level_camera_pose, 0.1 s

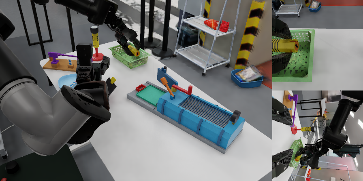R -166 493 907, 0 9 100, 100 -1 0, 61. L -5 651 1257, 42 86 29, -71 51 -49, 33. Camera 722, 0 59 81, 100 0 0
R459623477500509600600499500061 L499663564542586529429551451033

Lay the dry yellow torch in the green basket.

R459623477500510600600500500062 L499670566541586529429550450000
